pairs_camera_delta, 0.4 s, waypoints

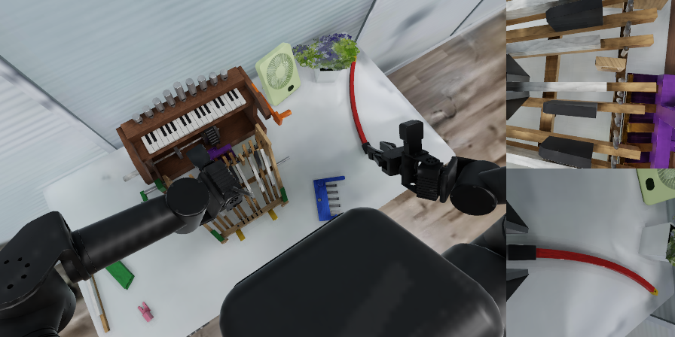R 379 -61 842, -19 -41 89, 95 -30 7, 36. L -70 93 783, -1 30 95, 80 -57 19, 9. Camera 848, 0 -31 -95

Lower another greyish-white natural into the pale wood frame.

R: position x=+0 y=+0 z=+0 rotation rx=+0.0 ry=+0.1 rz=+0.0 grip=+1 | L: position x=-2 y=-1 z=+3 rotation rx=-1.0 ry=+0.7 rz=+0.4 grip=-9
